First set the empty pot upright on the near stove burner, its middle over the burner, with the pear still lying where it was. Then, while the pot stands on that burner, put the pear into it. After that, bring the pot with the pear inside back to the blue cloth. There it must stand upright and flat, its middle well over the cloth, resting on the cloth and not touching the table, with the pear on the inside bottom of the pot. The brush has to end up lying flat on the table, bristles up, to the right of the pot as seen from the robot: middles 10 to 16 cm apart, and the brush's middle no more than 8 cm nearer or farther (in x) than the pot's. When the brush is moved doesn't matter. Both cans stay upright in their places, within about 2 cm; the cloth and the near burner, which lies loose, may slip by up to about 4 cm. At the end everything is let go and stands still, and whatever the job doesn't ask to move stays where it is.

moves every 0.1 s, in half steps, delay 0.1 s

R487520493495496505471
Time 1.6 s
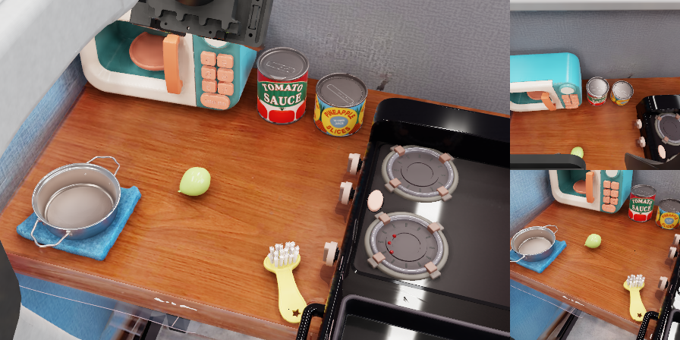C547 R492603388524565572595498470073

R472540488490494510471
R459564481485490515484
R444588472480488520506
R437602469475488523500
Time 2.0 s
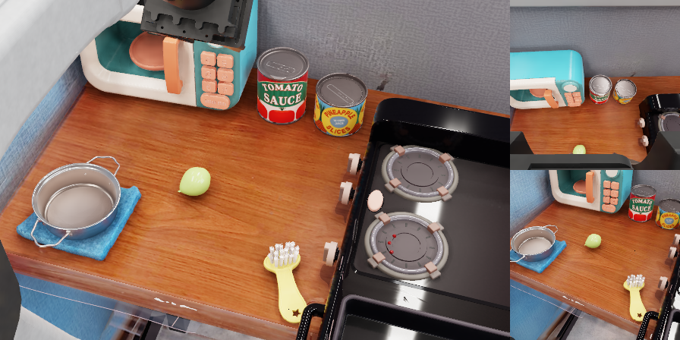C547 R490606387521567571596499472045

R435602468474488525500
R435598468476488526500
R435602467476488528500
R433604466474486527500
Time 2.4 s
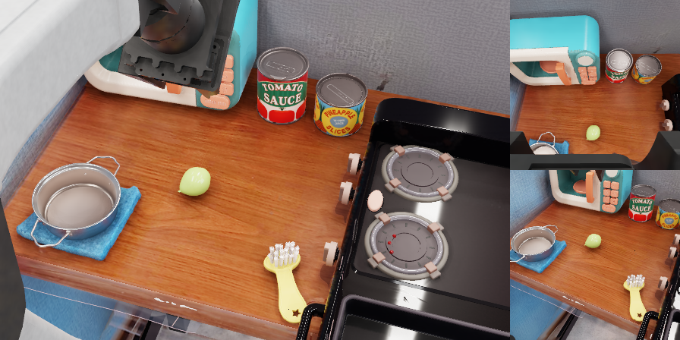C547 R482618384511575565597506477045

R433604466474486527500
R431606466472486527500
R436604463472488527500
R442594464473490523500
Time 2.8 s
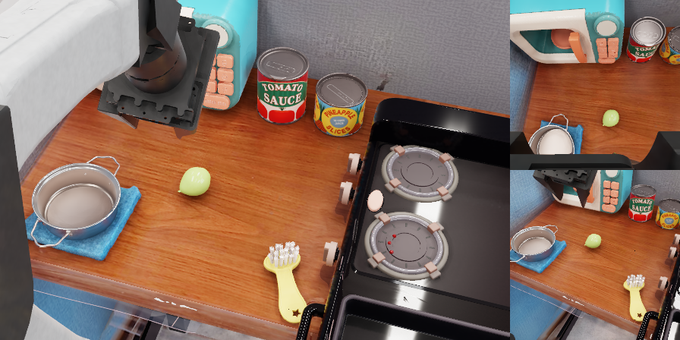C547 R475628381500580560598513483045

R450582465475492522500
R455570469478494518500
R462564468480494516500
R469552471483496513500
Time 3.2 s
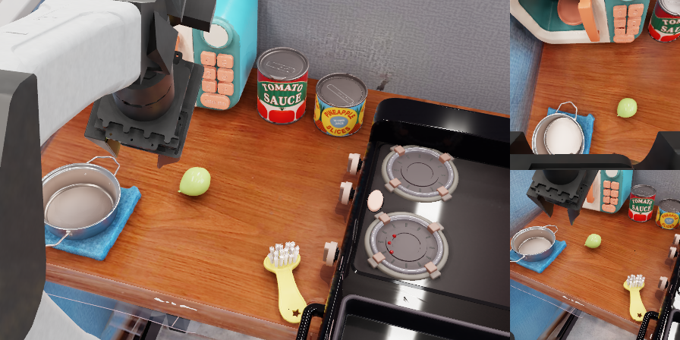C547 R469637379491584553597520486045

R471550470484496511500
R473548472484496511500
R473550470484496511500
R474550468484498511500
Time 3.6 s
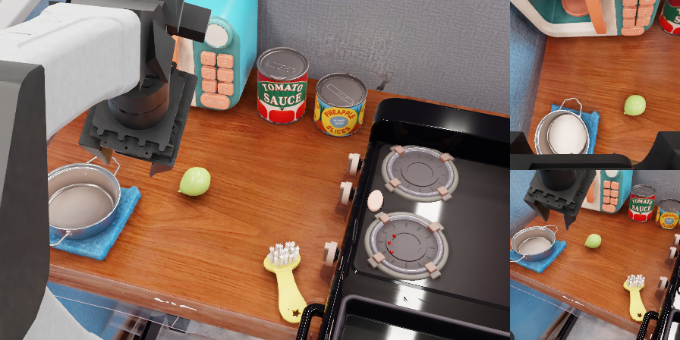C547 R466640379487585551597523488045

R474550468482498511500
R474550468482498511500
R477546471484498509500
R481540472486498507500
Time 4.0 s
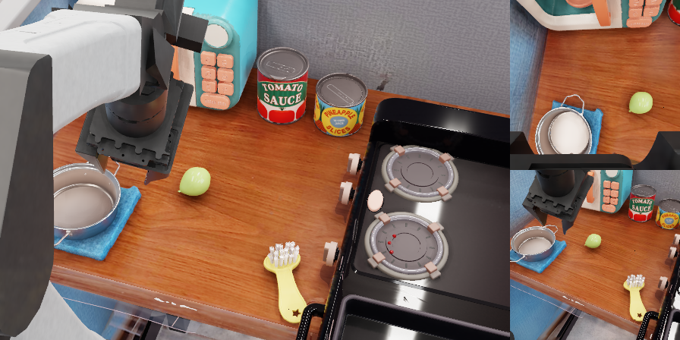C547 R465642378484586549596525488045

R483534472486498507500
R485534473486498507500
R485534473487500505500
R485534473485500505500
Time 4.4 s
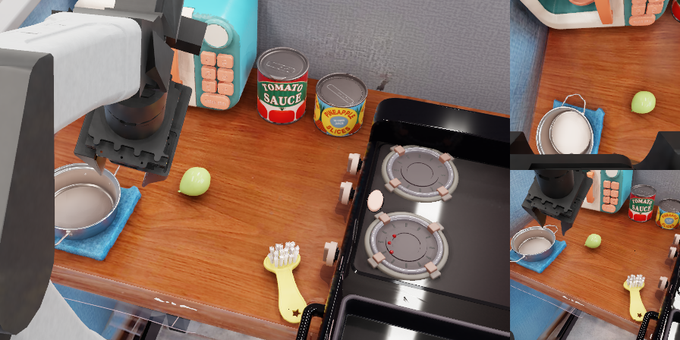C547 R464643378483585549596525489045

R488528477487500504500
R495514487493500503500
R498506491
R499502496
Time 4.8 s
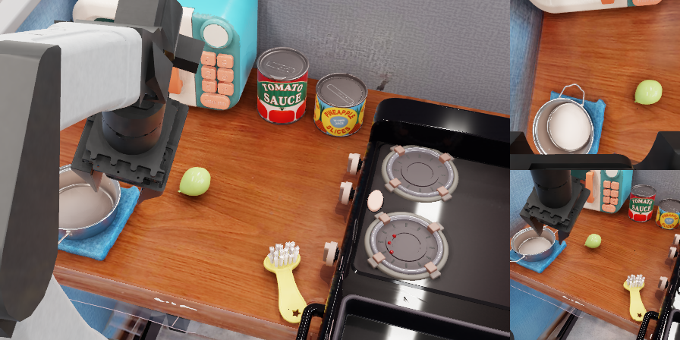C547 R462647375482588544596526487045

hold
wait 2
R497514505500500500486
R492528511500500500486
R489538514
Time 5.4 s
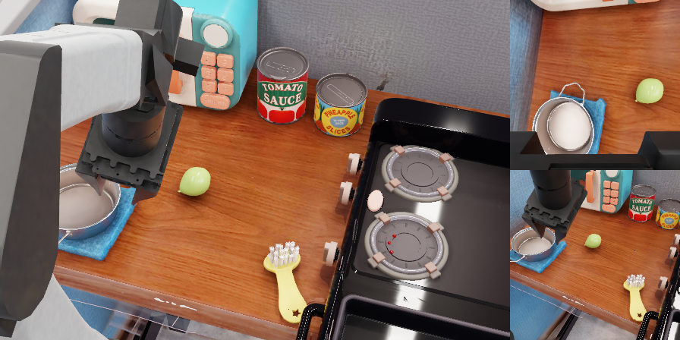C547 R462648375481588544595527487030

R489538512
R493530513
R496524511
R498520510
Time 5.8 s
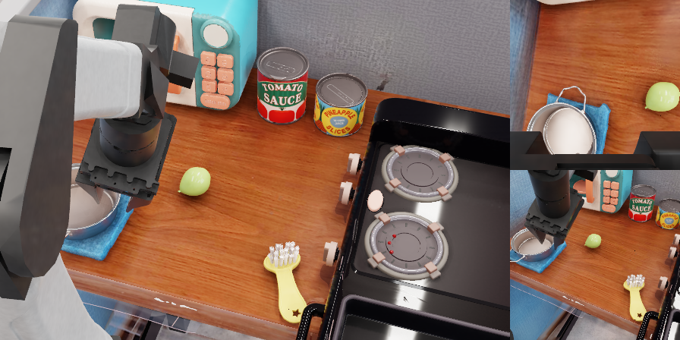C547 R460653377480588544595528488030

R498518510
R500518510
R500518510
R502520509
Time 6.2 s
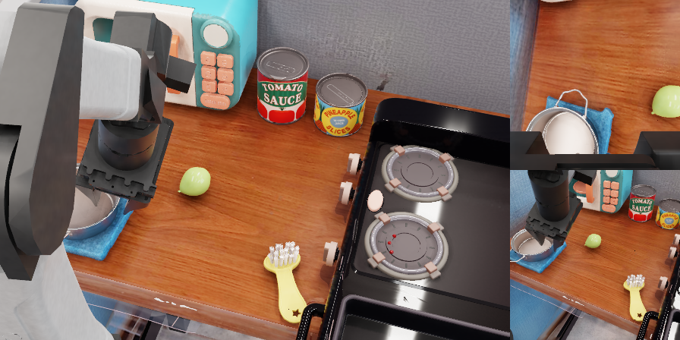C547 R459656378479587544595529488030

R505514507
R505508505
R507504506
R507504506
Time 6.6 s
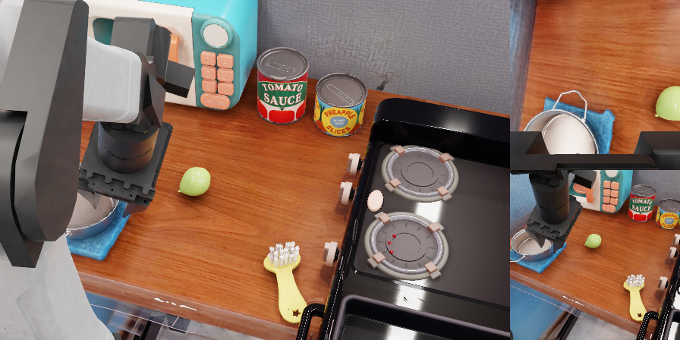C547 R458658378479588543595529488030

R507504506
R507504506
R505502503
R505502503
hold
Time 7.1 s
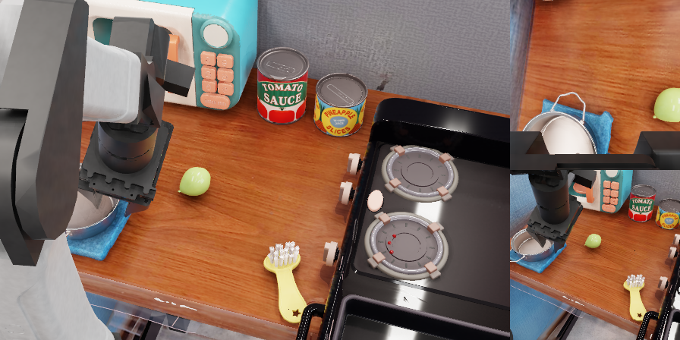C547 R459658379481588544595527487030

hold
hold
hold
R500498502500500500470
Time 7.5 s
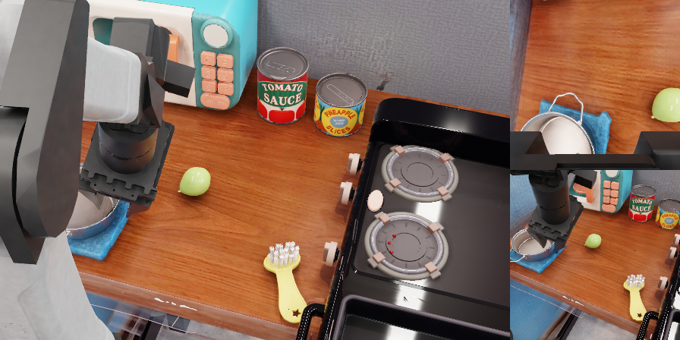C547 R459659379481588544595527487030

R500498502500500500470
R500498502500500500485
R500498502500500500496
hold
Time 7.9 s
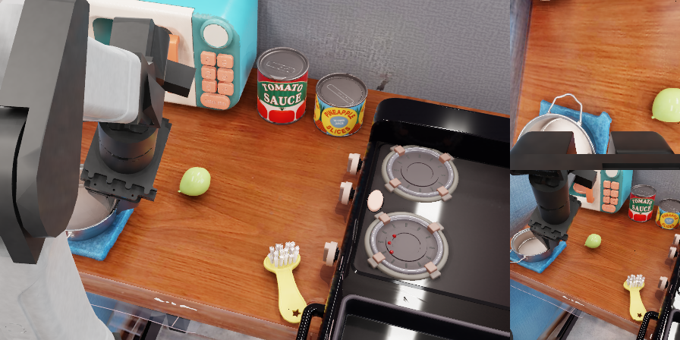C547 R459659379481588544595527487005

R500498502500500500495
R500474502504500501496
R500448502506500499496
R516410499513502498496
R533376507523504498496
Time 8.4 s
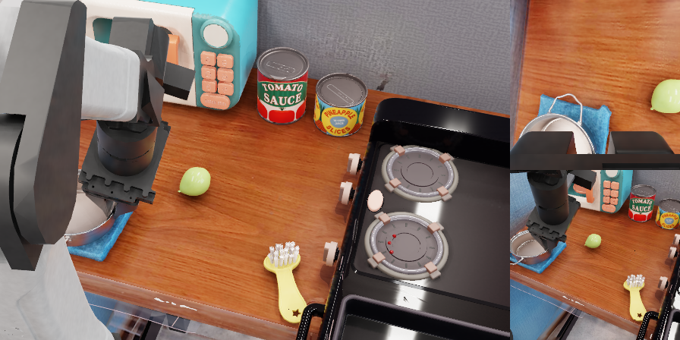C547 R459657376481590540595526486005

R556386513527512499496
R576412509523516498496
R579440493514518501496
R577456483510516502496
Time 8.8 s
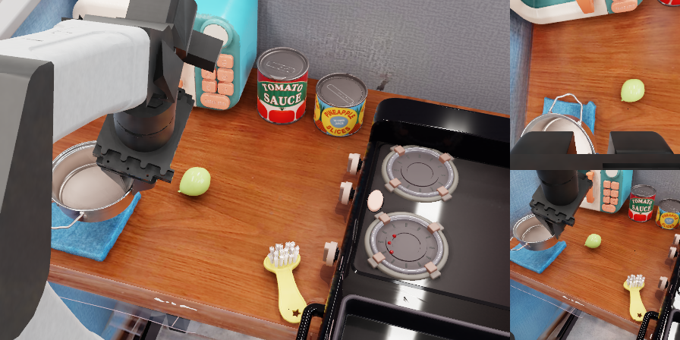C547 R468644374487588546594526478005

R580454488512514500496
R582450490514514501496
R553454500516506499496
R555458501516504499496
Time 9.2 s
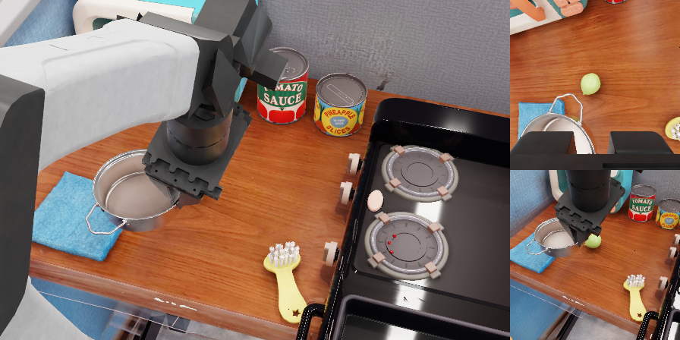C547 R481643368492589545590526465005

R562460496515506499496
R582460490513512498496
R557466499513506498496
R558472497510506500496
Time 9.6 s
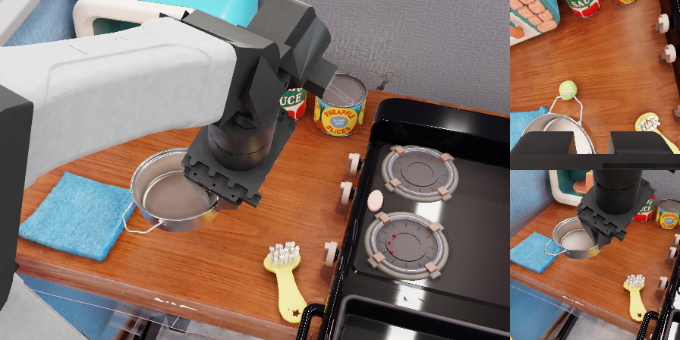C547 R492640365497588547587526458005

R565476493510510502496
R584474488508516500496
R560474496509508498496
R560476498509506498496
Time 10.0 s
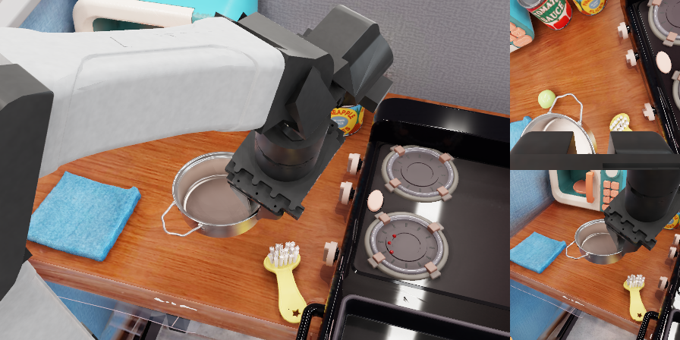C547 R502639362500588547582526450005

R569478493508510500496
R588480489508516500496
R564478495509510498496
R562478496509508498496
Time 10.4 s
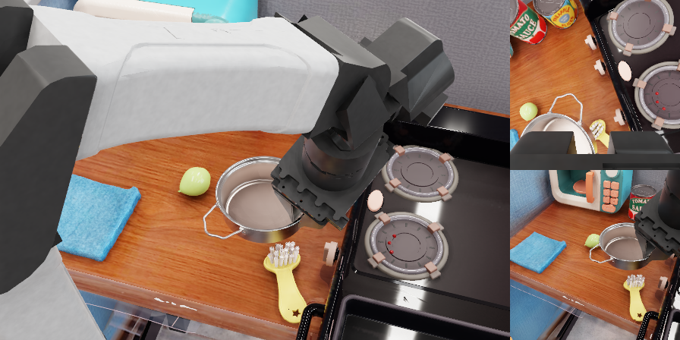C547 R512639360503589546578527443005

R571480494509510498496
R590482490507516497496
R565482493507512497496
R565480493507512497496
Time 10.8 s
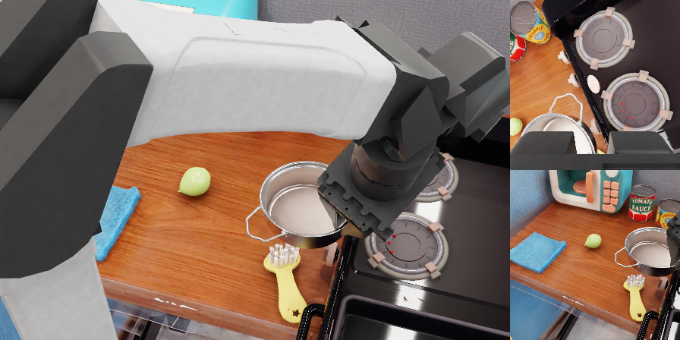C547 R524639357508589545572527436005

R574480488507514497496
R593482484507518497496
R567484489507512497496
R559490491505510497496
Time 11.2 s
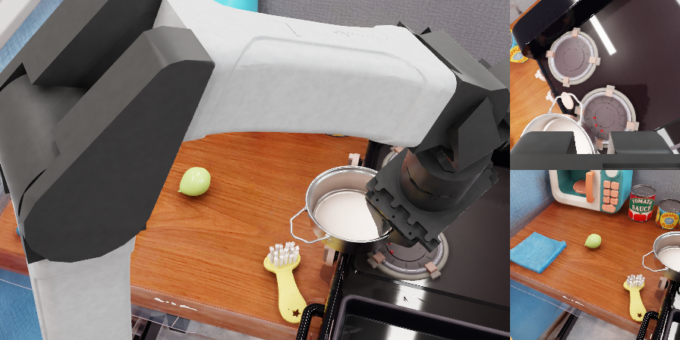C547 R535639355511589544566527430005

R555494493505510497496
R559496490505512497496
R555496489505512497496
R553492492505510495496
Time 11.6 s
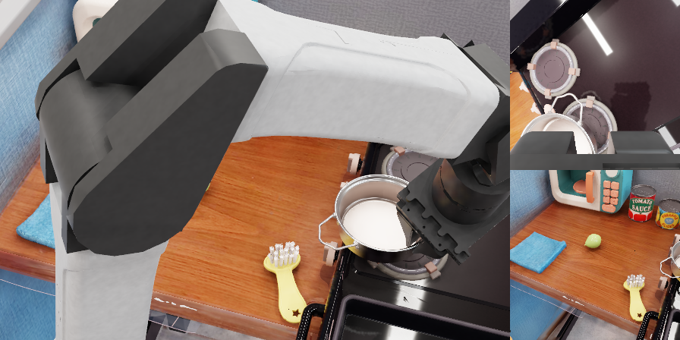C547 R541641353512589543562527426005

R542494496506508493496
R533498498506506493496
R525500499505504495496
R519506496505504497496
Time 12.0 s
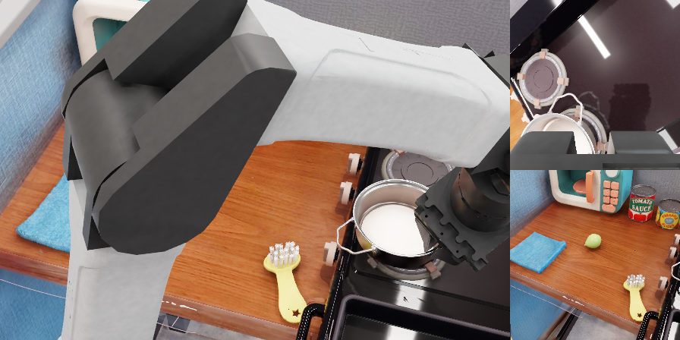C547 R545643353515589544561527425005

R516510493
R512512492
R506512491
R500512492
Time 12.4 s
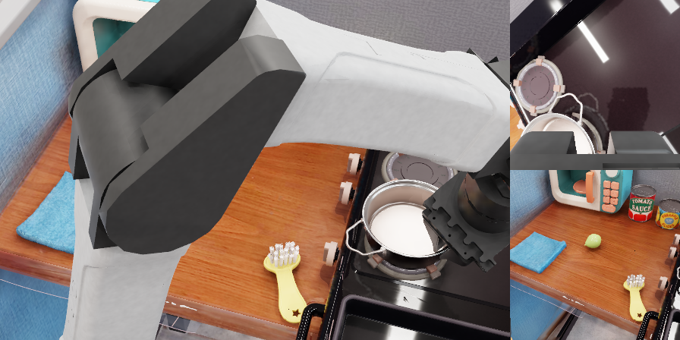C547 R548643354517588545561526425005

R498510489
R498508489
R500506492
R500506492
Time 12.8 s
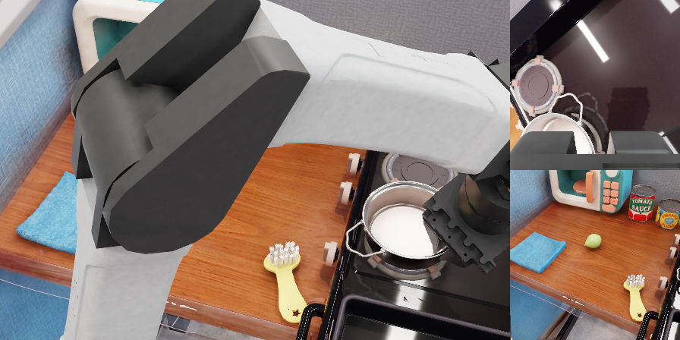C547 R548644353517588544561526425005

R499504494
R496504497
R496502499
hold
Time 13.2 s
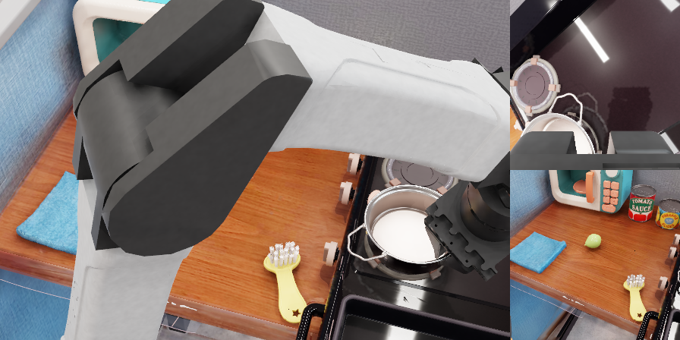C547 R548644352517588545560527425005

hold
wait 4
R498502500500500502526
R498502500500500502526
R498500500500500500521
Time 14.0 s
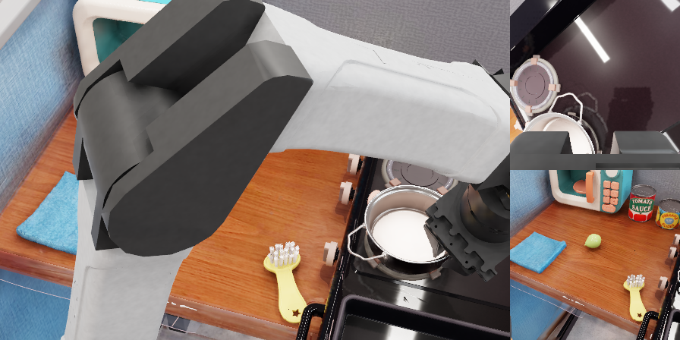C547 R548644352517588545560527425009

R502498502
R504496503
R504494503
R505494503
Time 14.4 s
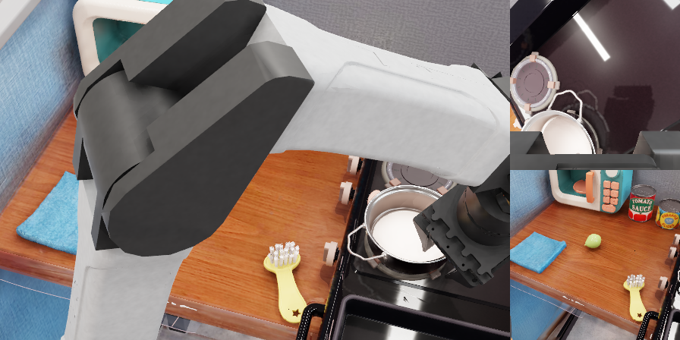C547 R547645352516588545559528425030

R505494503
R504494503
R504496503
R505494503
R504496503
R504496503
R504496501
R504496501
R504496501
R504496501
R504496501
R504496501
R504496501
R504496501
R504496501
R504496501
R504496501
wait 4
R504474489497500495500
R509450477496500491500
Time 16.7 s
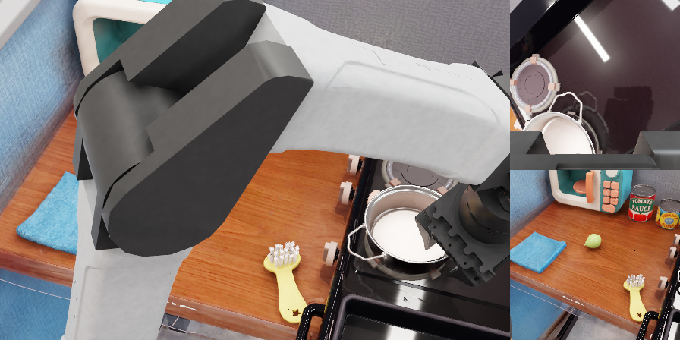C547 R548645352517588545559528425030

R495424483493500486500
R482408488490502480500
R463430513489502482500
R446462536488502487500
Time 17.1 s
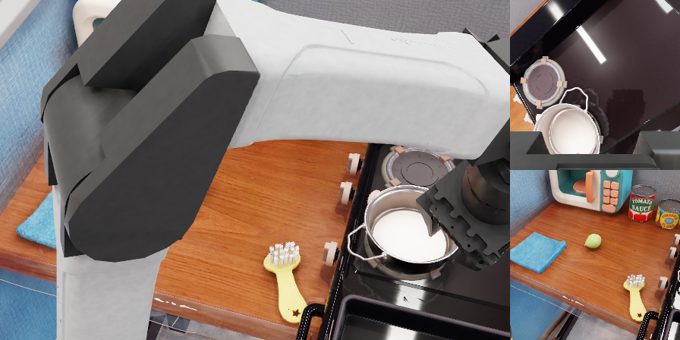C547 R547637350519588544560525424030

R429496549486502497500
R437516530487506504500
R435528519487510505526
R432528521485510503526
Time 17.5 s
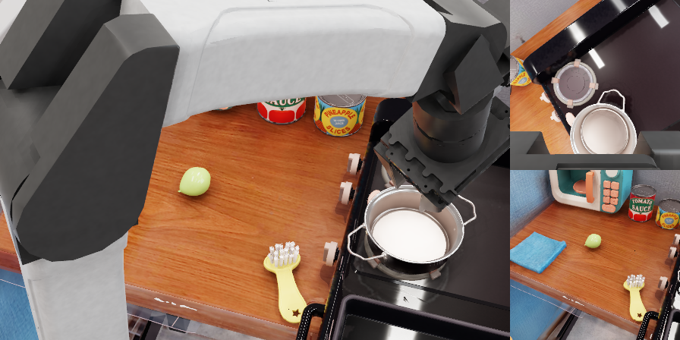C547 R538630361524587542564518426036

R420526531485508501514
R434520523487508502500
R435524518487510502500
R432530515485510501500
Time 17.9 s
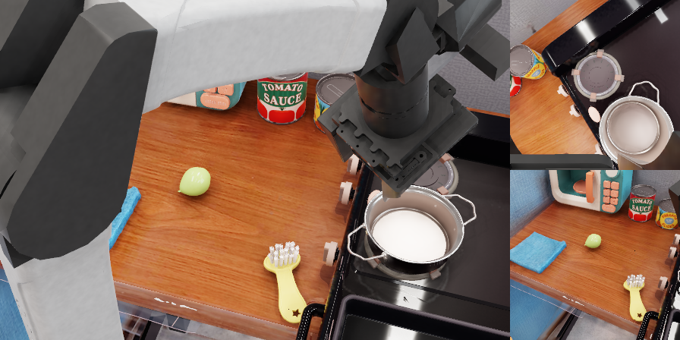C547 R528631368524589539564515425056

R418534520485510501500
R434530511487510502500
R437532508488510500500
R433534507488510498500
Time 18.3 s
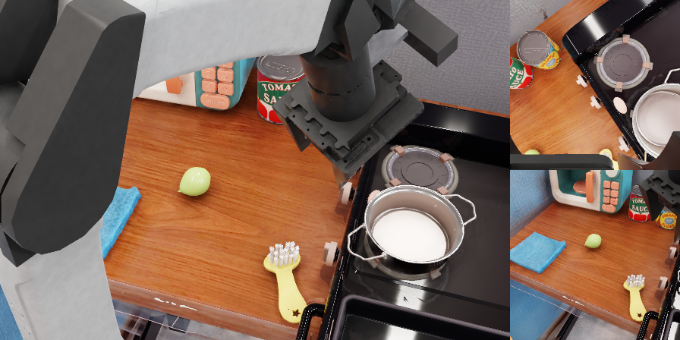C547 R518634374524590535564513424056

R420540510486508499500
R436534503488510500500
R440536502488510498500
R436542503486510497500
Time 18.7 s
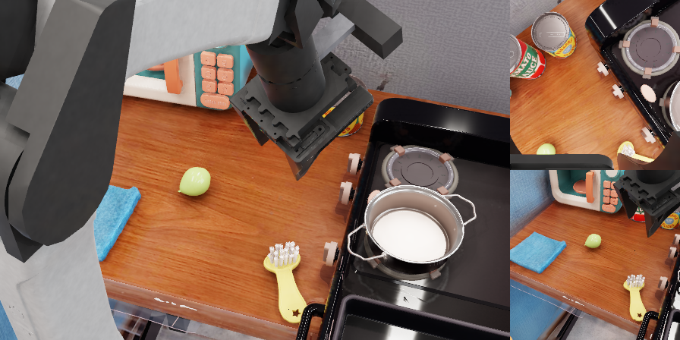C547 R507637380524591533564510424056

R423548507484508499500
R439546500486510499500
R445552497484512499500
R448556494482510498500
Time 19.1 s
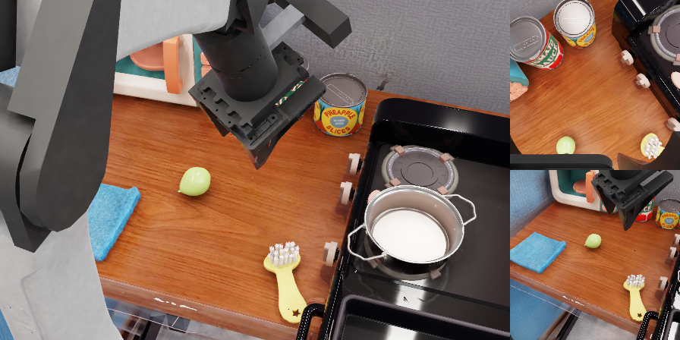C547 R496639385526591532564508424056

R446556495482508500500
R453550492484508499500
R465542491486508499500
R478534485486508497500
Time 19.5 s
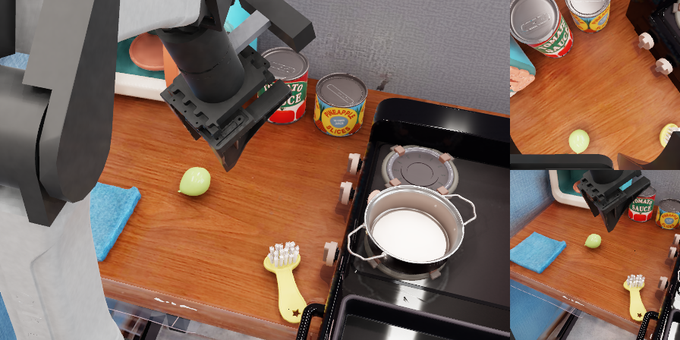C547 R488643388525593528563506423056

R482532486488506498500
R484530487488506498500
R482528488488504498500
R482528490488504498500
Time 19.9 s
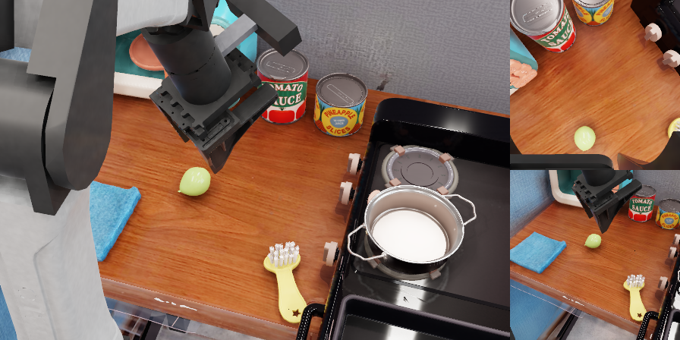C547 R486645388526593526562505422056

R484526491488502498500
R483522493491502496500
R487518493491502496500
R491516492493502496500
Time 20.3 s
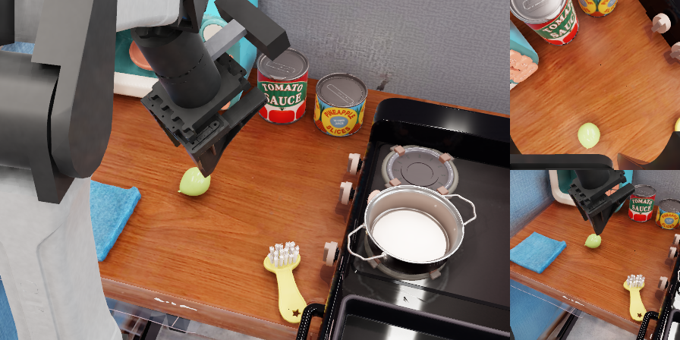C547 R483647389526594524562503422056

R496514491493502496500
R498512489493502496500
R498512489493502496500
R500512490493502496500
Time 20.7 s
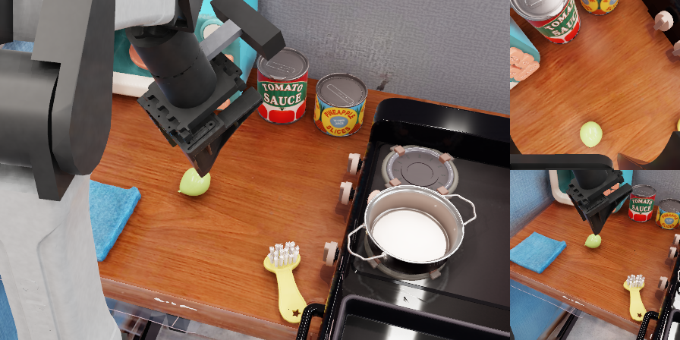C547 R482648389526594524562503421056

R500512490492502498500
R500510492494502499500
R499506494
hold
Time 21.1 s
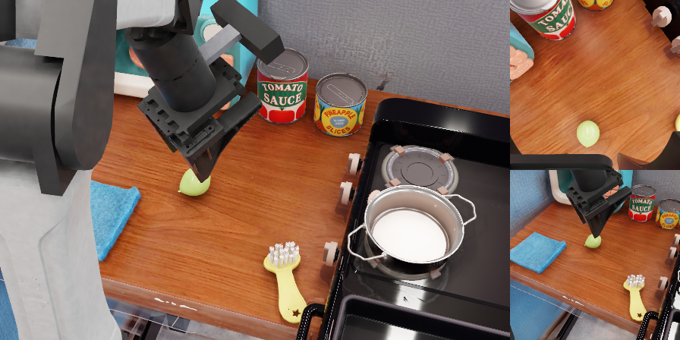C547 R482649388527594521561500421056

hold
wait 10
R500518502
R501536506
R502550509
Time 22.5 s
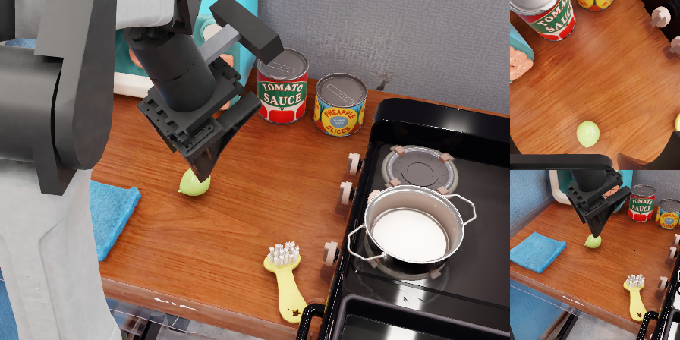C547 R482649389528594522561500421056

R502554502
R500548498
R502538500
R502530500
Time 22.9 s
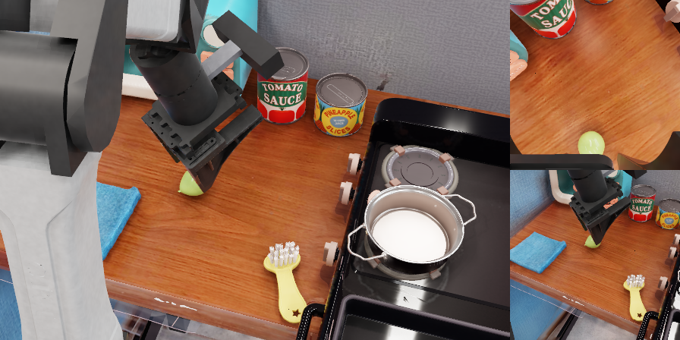C547 R482656390528594521561500421056

R502528500
R502528500
R502528500
R502530498
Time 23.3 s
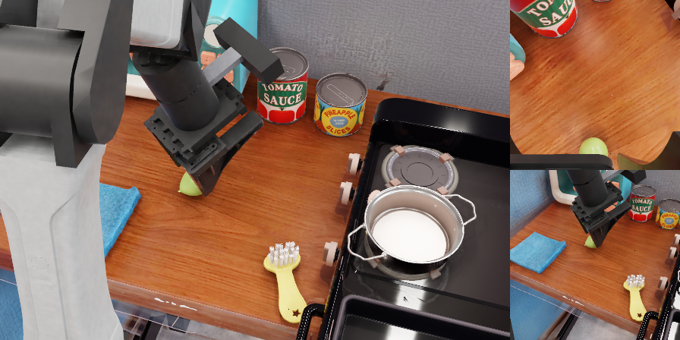C547 R482659391528594521561500421056

R501526496
R501520496
R501514496
R501510496
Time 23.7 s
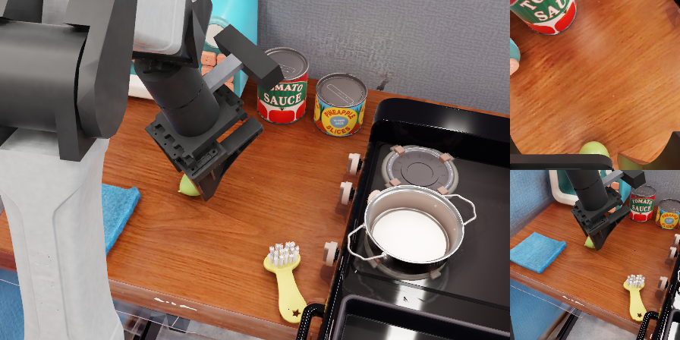C547 R482661391528594521561500421056

R500510498
R500510498
R501510496
R501506496
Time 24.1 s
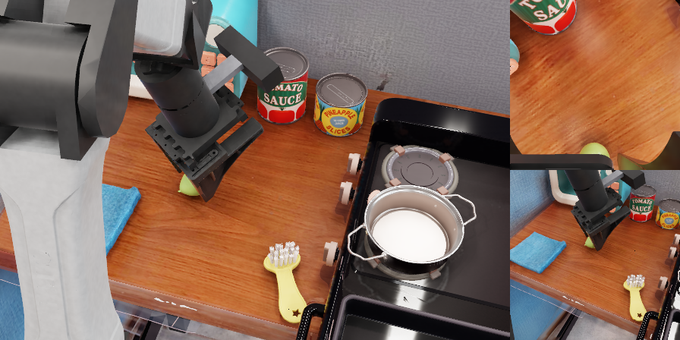C547 R482662391528594521561500421056

R500504498
hold
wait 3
R500500500500498498495
R500500500500498498495
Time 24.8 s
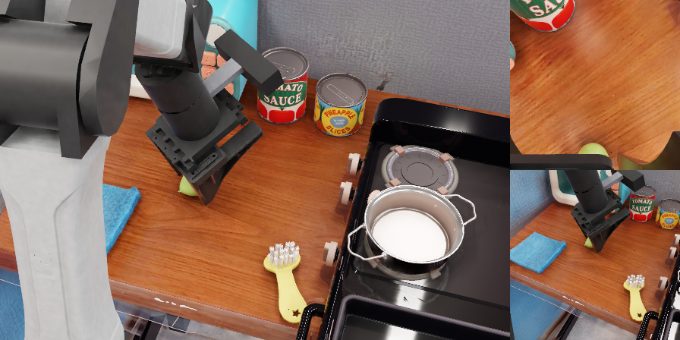C547 R482663391528594520561499421056

R502500498498500500495
R502498500498500500495
R502498500500500500495
R500496502500500498495
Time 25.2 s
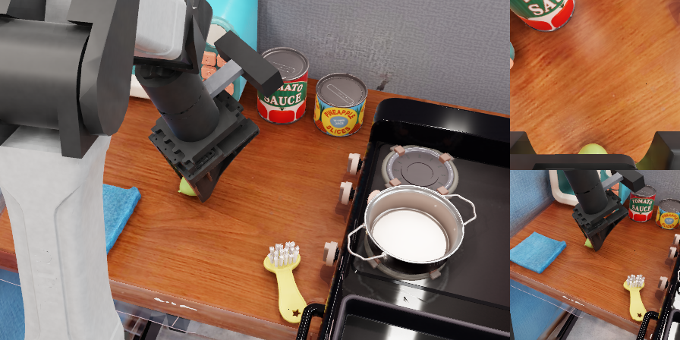C547 R482663391528594520561499421043

R500496502500500498495
R502496500500500498495
R502496500500500498495
R502496502500500500495
